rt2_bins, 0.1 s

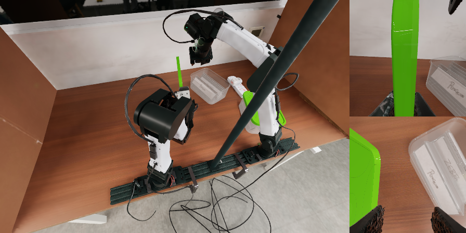R 445 -53 257, 48 -8 -88, -16 -99 0, 44. L 328 59 172, 98 -19 -1, -19 -97 12, 14. Camera -168 234 667, 59 -16 -79, -26 -96 0

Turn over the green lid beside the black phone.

0 128 128 128 128 128 128 128 128 128 128 167 121 127 255
